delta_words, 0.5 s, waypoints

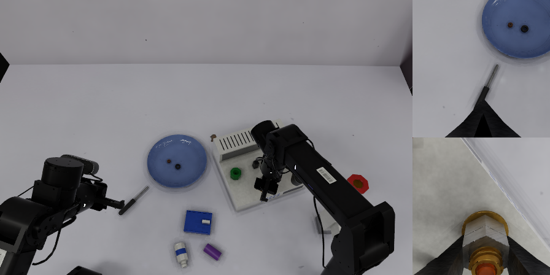R 168 805 337, -2 100 1, -34 0 -94, 34. L -247 657 260, 16 82 56, 96 0 -28, 2. Camera 877, 0 85 52, 100 1 0

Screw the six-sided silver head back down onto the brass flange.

R right 2 down 1 cw 2 open 16 L right 0 ccw 1 close 1
